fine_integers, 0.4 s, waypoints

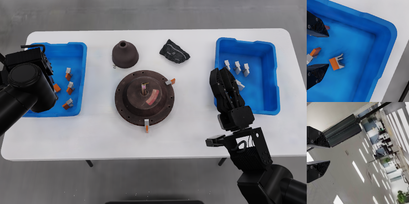R 465 -186 292, 94 27 20, -33 85 40, 25. L 514 375 90, 12 14 -98, 93 32 16, 52. Camera 147 5 864, 38 -1 -93, -1 -100 0
46484,-18625,29235,988,13921,5931,2469,51407,37474,9006,17953,25462,2896,5229

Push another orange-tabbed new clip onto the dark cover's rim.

46484,-18615,29239,989,13917,5935,2520,53036,40978,7465,15735,26869,2725,5256
